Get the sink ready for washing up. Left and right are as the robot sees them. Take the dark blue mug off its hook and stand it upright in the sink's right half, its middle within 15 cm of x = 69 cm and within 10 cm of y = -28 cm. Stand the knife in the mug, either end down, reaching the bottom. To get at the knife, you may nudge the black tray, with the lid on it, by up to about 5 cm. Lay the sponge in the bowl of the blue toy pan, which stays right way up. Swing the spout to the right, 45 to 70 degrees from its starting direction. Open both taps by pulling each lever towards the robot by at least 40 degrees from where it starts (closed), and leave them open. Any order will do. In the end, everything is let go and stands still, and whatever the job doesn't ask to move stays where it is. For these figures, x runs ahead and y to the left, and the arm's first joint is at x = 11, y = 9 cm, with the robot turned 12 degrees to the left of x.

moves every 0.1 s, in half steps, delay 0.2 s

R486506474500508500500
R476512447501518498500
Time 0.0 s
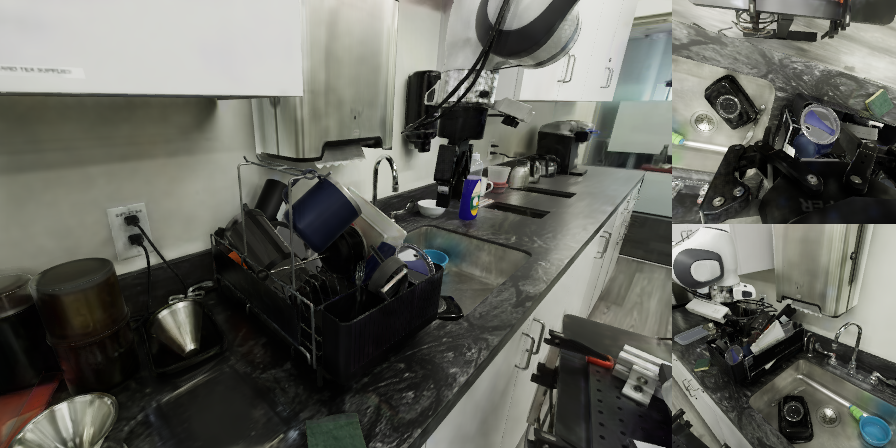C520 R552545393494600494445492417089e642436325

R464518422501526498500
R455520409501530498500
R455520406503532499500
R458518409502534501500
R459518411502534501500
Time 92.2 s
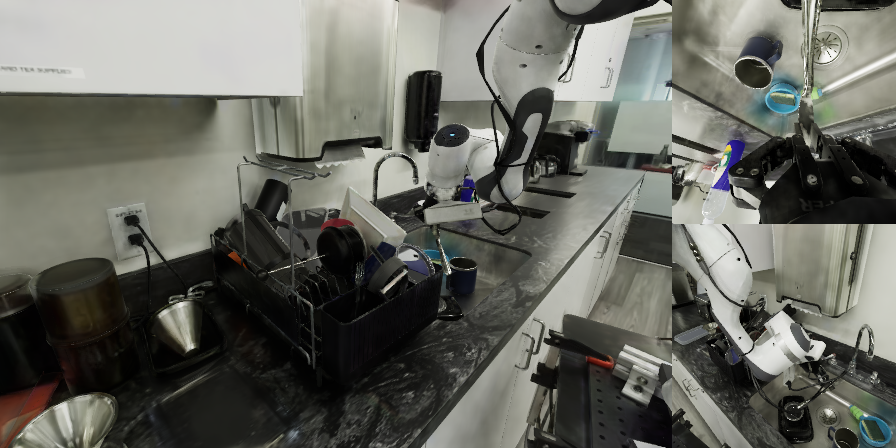C520 R579585483515578561401512509018e589461368

R575464561533526501490
R575466568534524499490
R576468573534524499490
R576470573536522498490
R576474573536522498490e405674493
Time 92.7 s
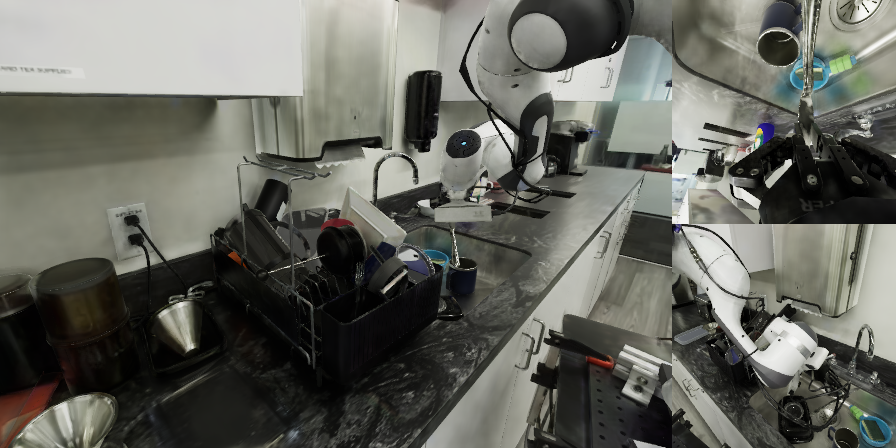C520 R593579490526566570404509527018e574473363

R572476571534522496490e428660499
R564480566531520497490
R553480558527516499490
R544488549522512500490
R535494541516508501490e496556517
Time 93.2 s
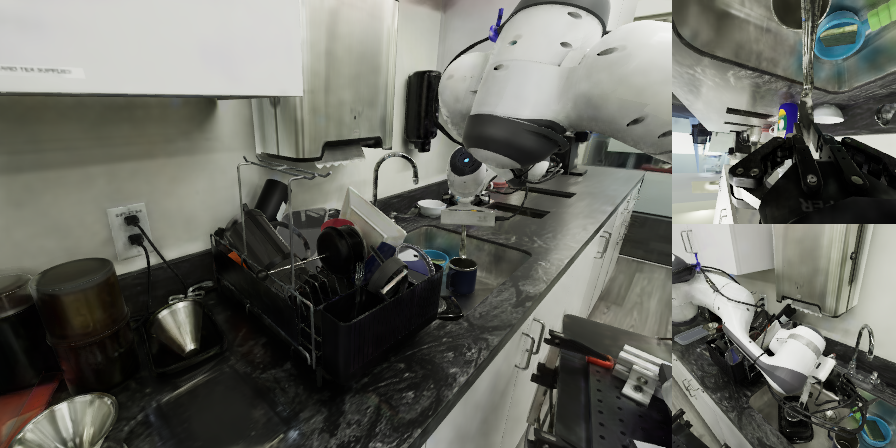C520 R606577500537552577409505540018e561497361

R528502536512508503490e502538518
R529504529508506503490
R531504521505506503490
R526502525505506506490
R525500527506506509490
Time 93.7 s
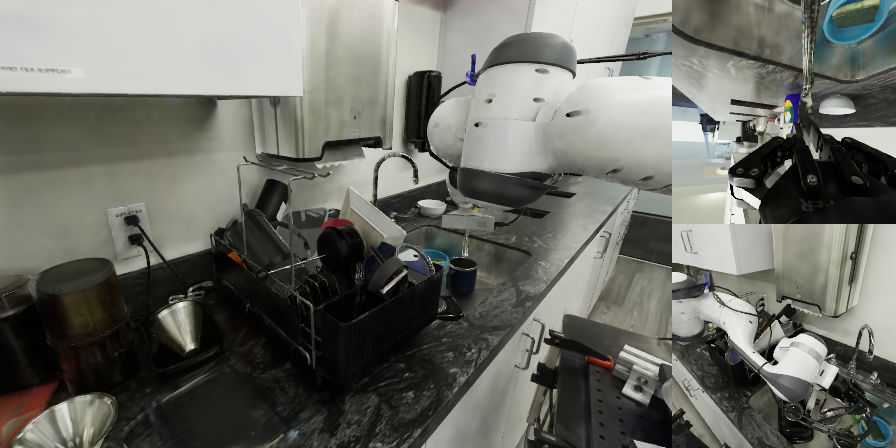C520 R610579503540546579410505543018e559509362

R524500529506506509490
R521498526504506508490e512500525
R517494524504504508490
R513492521503504507490
R512490518503504507490e509482518
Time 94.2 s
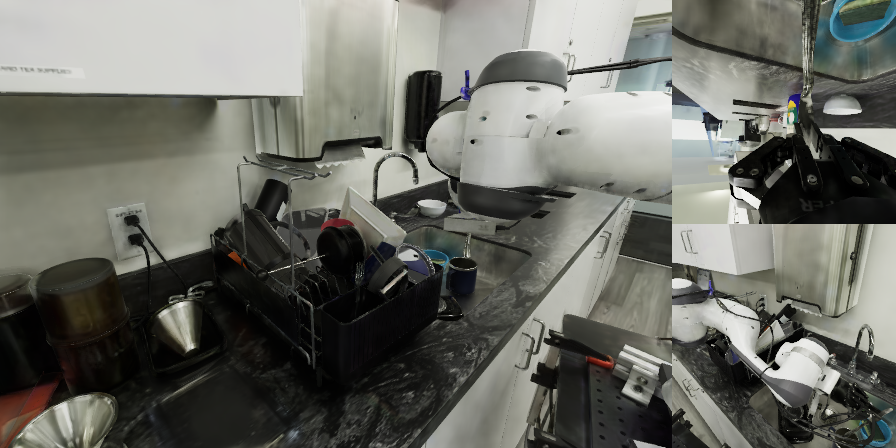C520 R612580505541545579410504544018e559512363

R512490518503504507490
R513490516503504507490
R514494512501504506490
R509496508
R501496503
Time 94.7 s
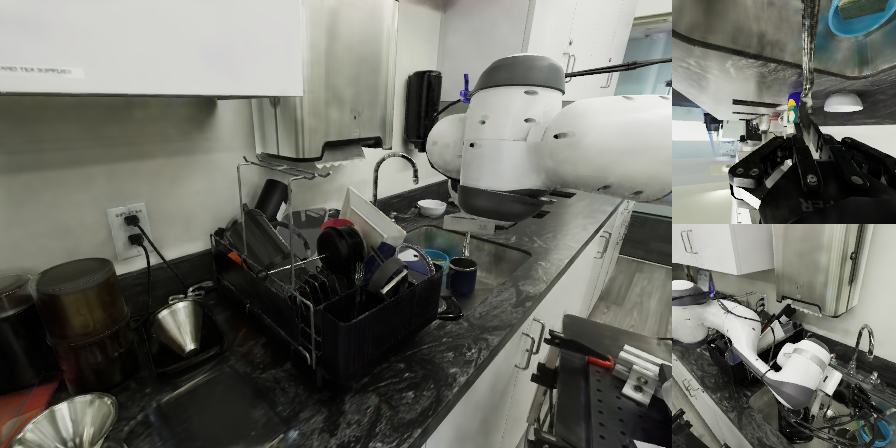C520 R614579507541544580411501546018e560513364

R496498499
R492500497
R493502495
R499504494
R503504495
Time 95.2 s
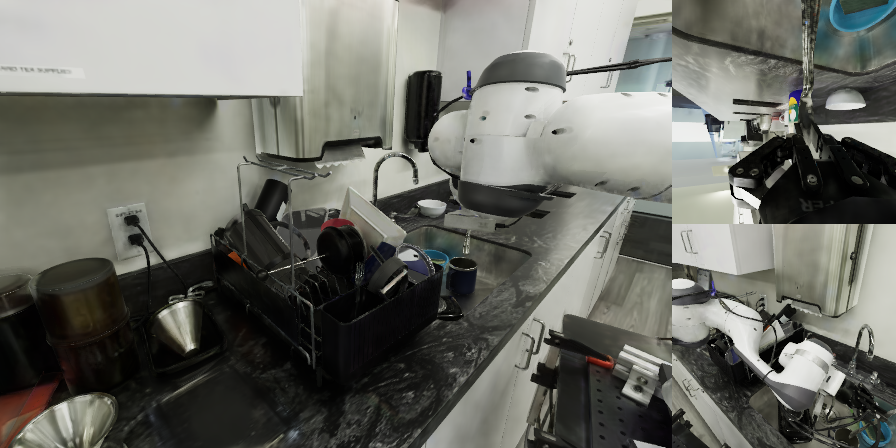C520 R614579508541545580411500545018e560512365

R507502497
R507502497
R505500496
R504498498
hold
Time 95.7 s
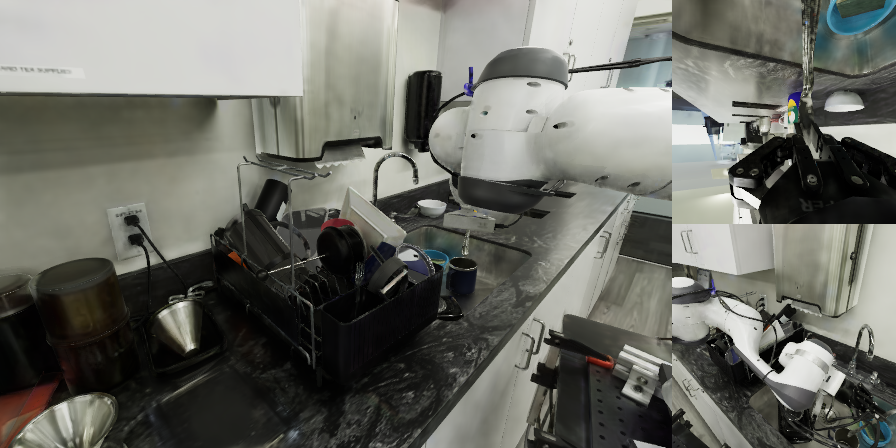C520 R614579507541545579411500546018e560511366

hold
hold
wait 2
R495520497
R493544495
R493562493
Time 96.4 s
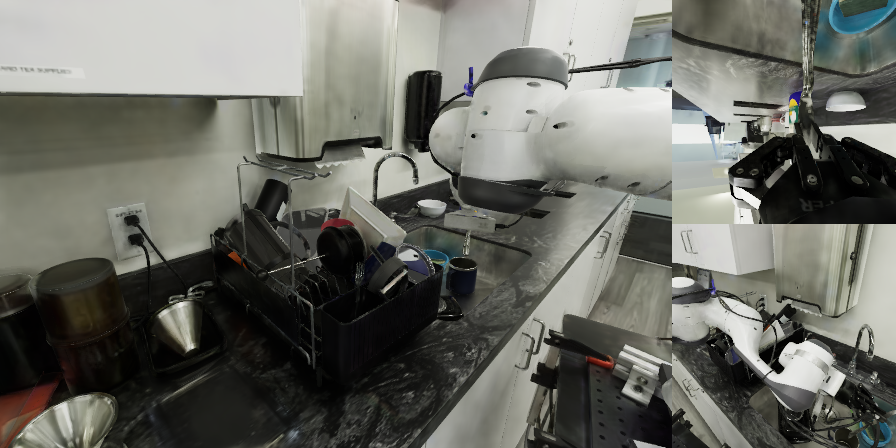C520 R614579507541545579411500546018e560512365

R493572495
R495574497
R496574499503498495490
R494570501503498495490
R495564504505498496490
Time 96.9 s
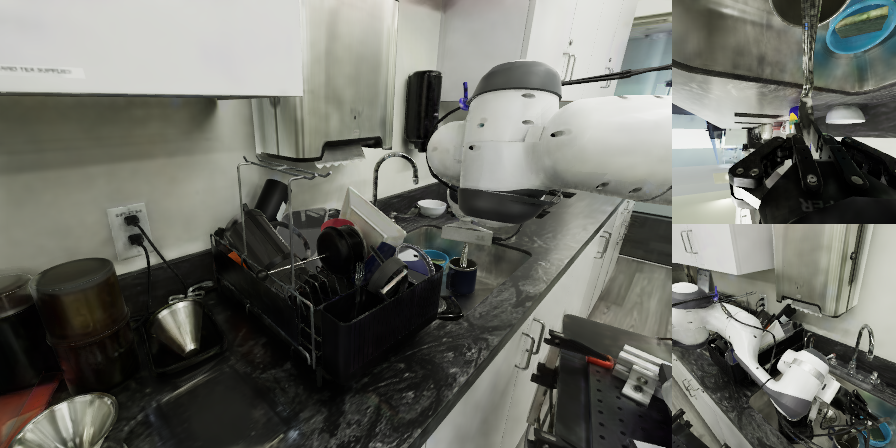C520 R612591504541547578412500547018e560516365

R497548508507498497490
R500540507507498497490
R500536507507498497490
R501534506
R500532507e502544494
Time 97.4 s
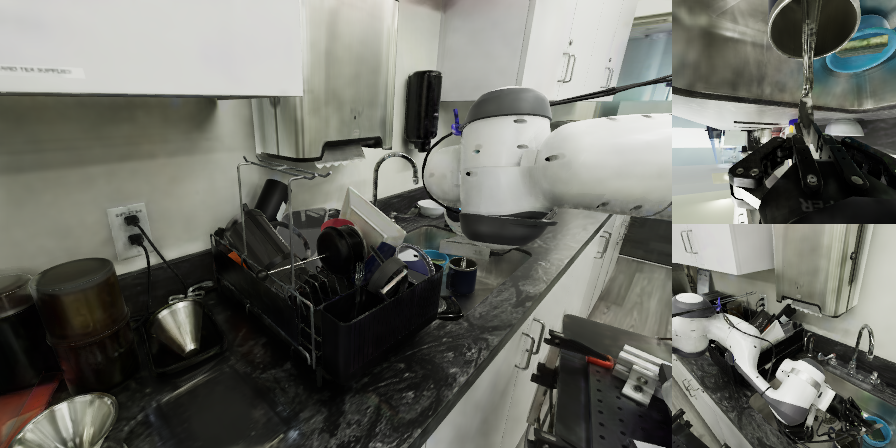C520 R612600503541547578411501546018e560523364

R502526508e502538494
R504524505
R510522500
R511518498
R508516498
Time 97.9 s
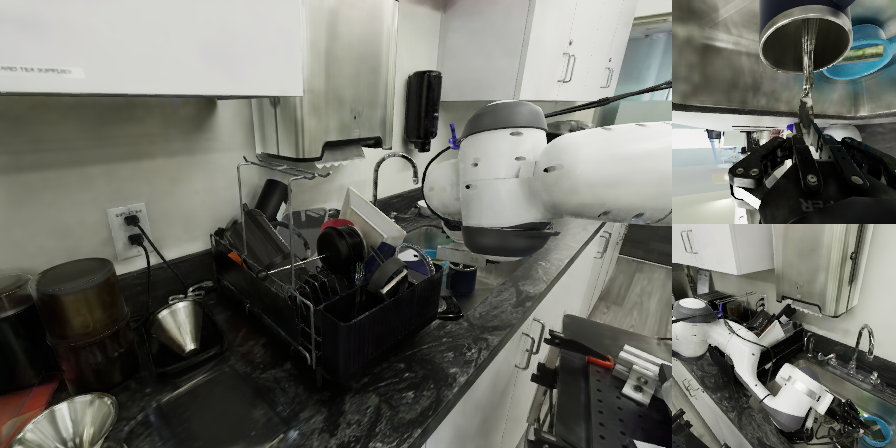C520 R610605503541546579411499546018e560527363

R507512500
R509508501
R509506504
R509504504
R509504504
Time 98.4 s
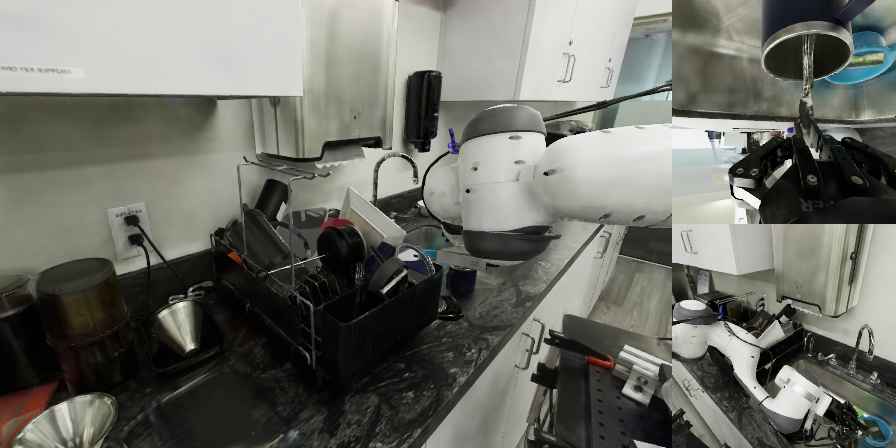C520 R610606503541546579411500546018e560528362

R509504504
R509502504
R505500503
R502498504
hold
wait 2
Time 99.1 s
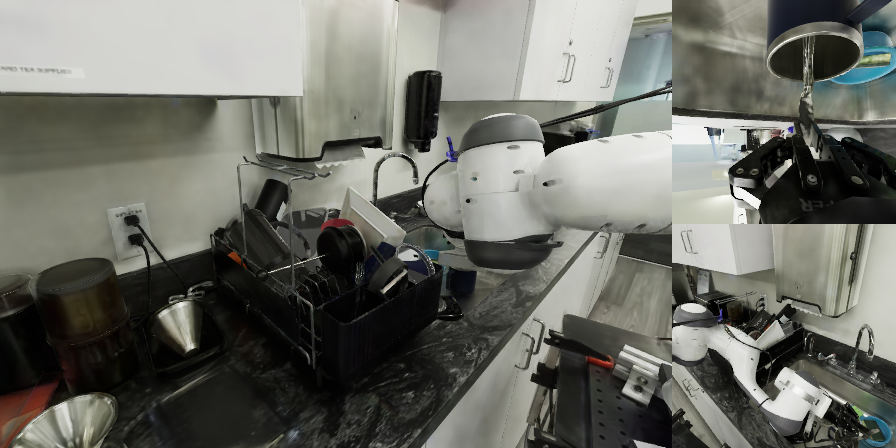C520 R611607503542544579411501546018e560531362

hold
R496500502
R494502501
R494502501
R496502502
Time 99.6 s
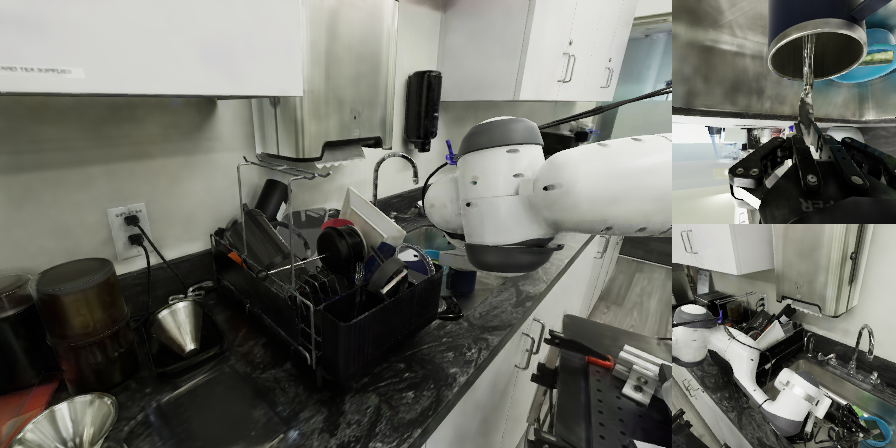C520 R612607503542544580411501546018e560532362

hold
hold
hold
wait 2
R502500501497500501527
R502500501497500501527
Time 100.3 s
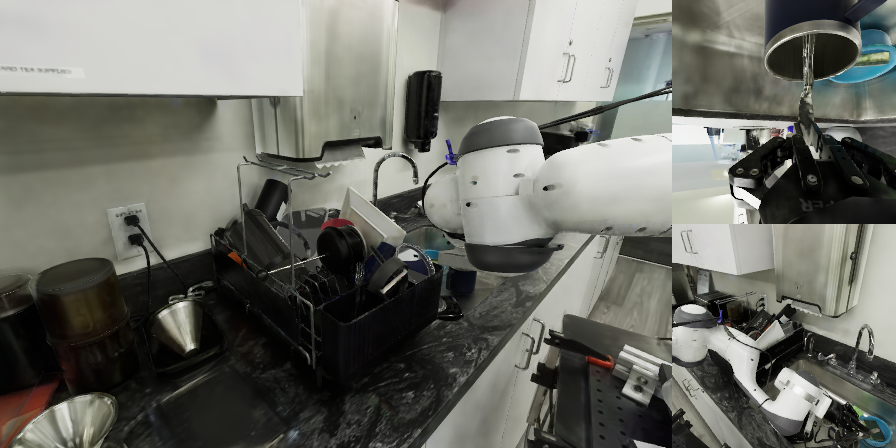C520 R611607503541544580411500546018e560532362

R503500499497500501526
R501502498497500501518
R499504497497500501509
R497502498
R497502498
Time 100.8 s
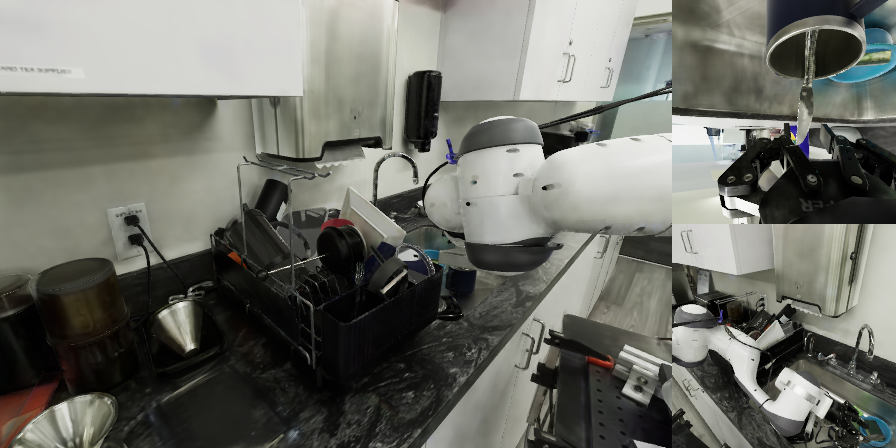C520 R612607503541545580411501545045e560531362

hold
hold
hold
hold
R502502497
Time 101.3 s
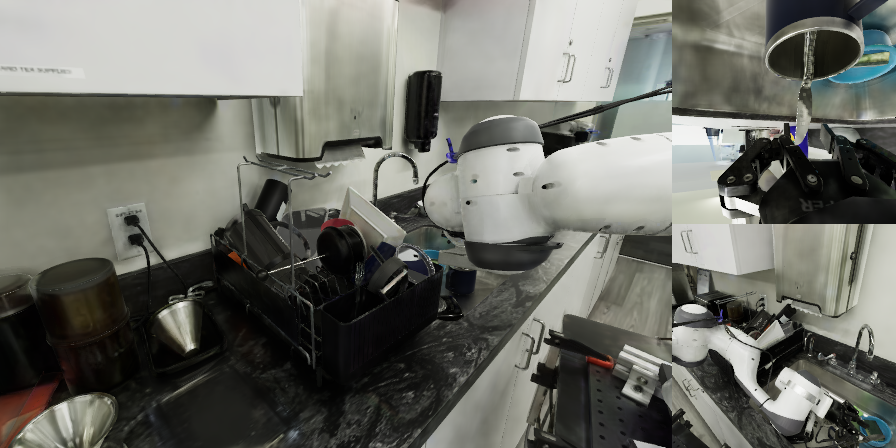C520 R611607504541545580411501545045e560531362

R502504497
R502504497
R501504496
hold
R490484479
R481468460
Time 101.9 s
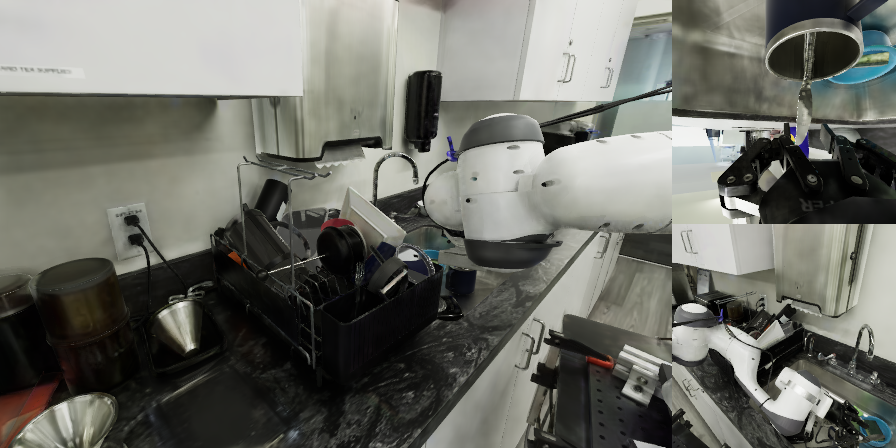C520 R611607503541546579411500545045e559530362

R473450443
R469438433
R471412432
R478388437
R485368444
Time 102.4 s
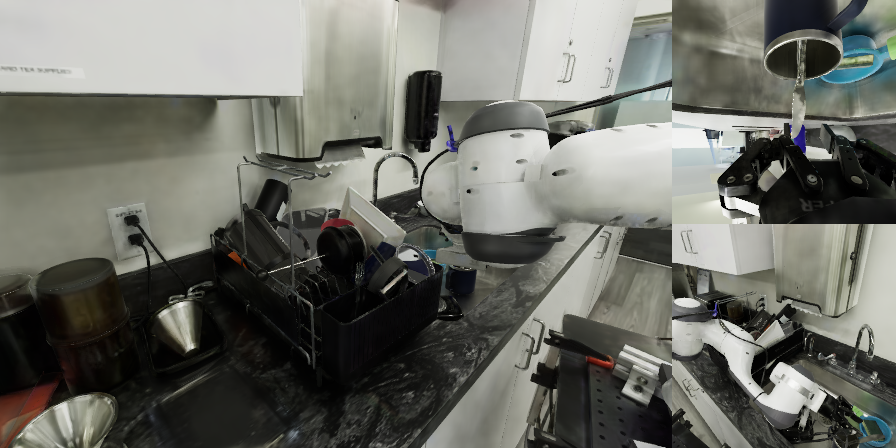C520 R606602497540547579411500545045e557523356

R492360448
R498394460
R505432472504506498500
R507464483504504498500
R507476490505504496500
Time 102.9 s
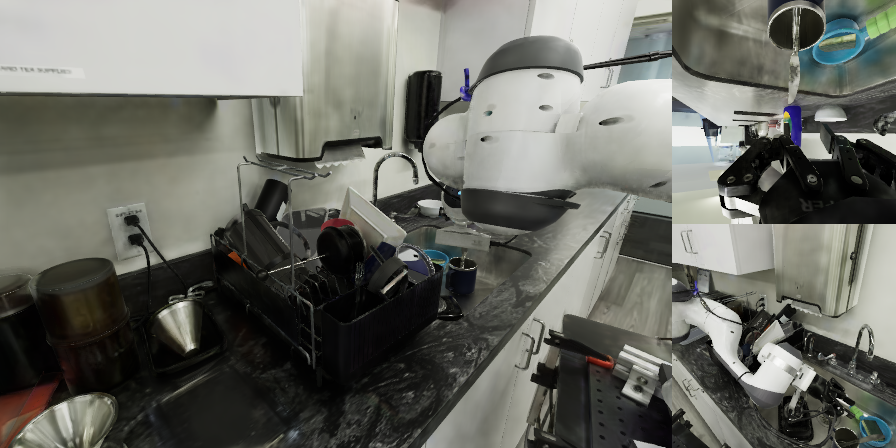C520 R602584490539547579410500545045e554510348

R503480495505502496500
R502480497506502495500
R499482497505502496500
R498484499
R499486502
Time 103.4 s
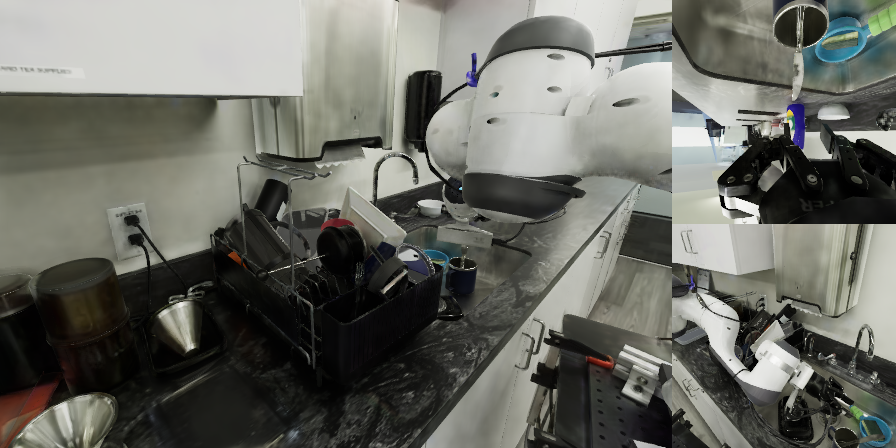C520 R603583488541546579411500546045e554507347

R501490503
R502494504
hold
hold
hold
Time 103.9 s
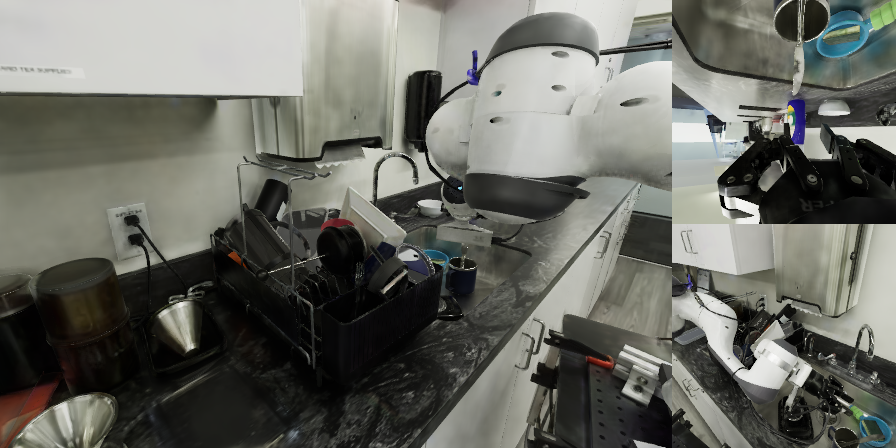C520 R603580488542544579411500546045e554506345

hold
hold
hold
hold
hold
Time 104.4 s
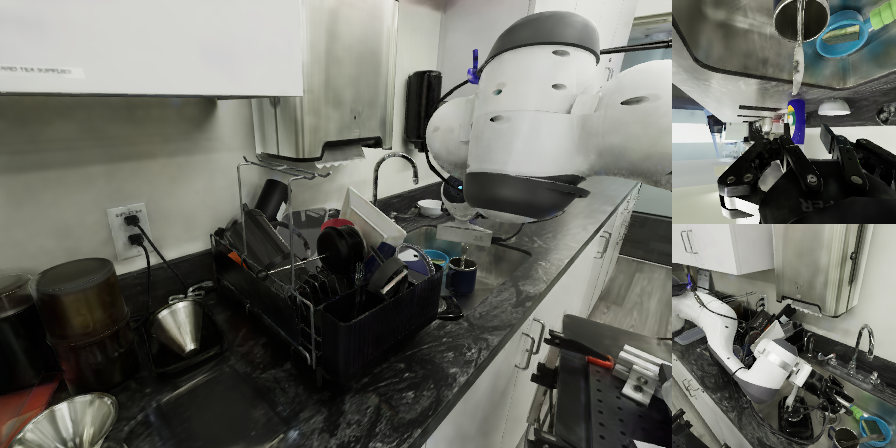C520 R603580488542545579411500546045e554506345

hold
hold
hold
R497504501
R497504501
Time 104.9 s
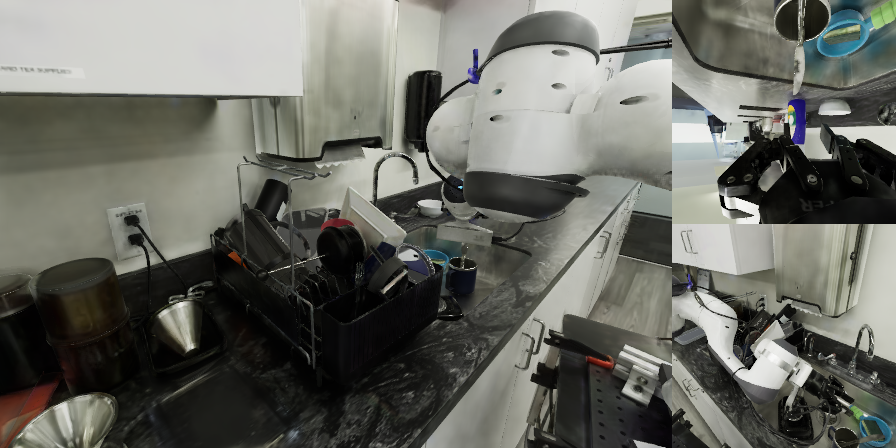C520 R604580488542545579411500546045e554506345

R497504501
R497504501
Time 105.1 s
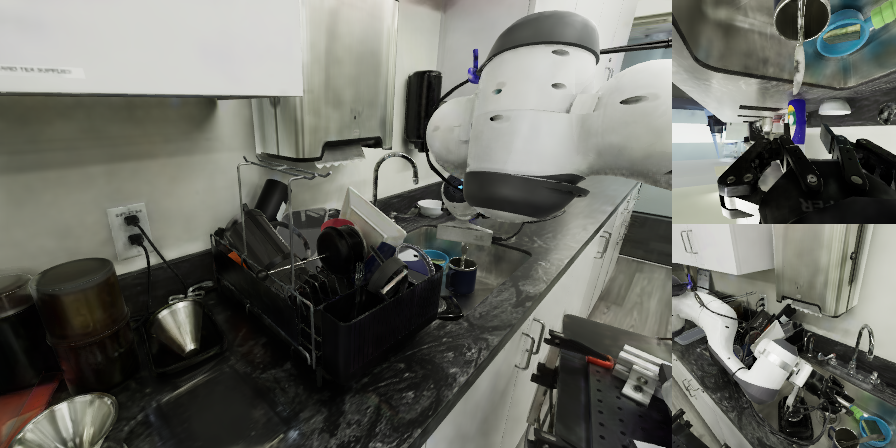C520 R604580488542545579411500546045e554506345

done
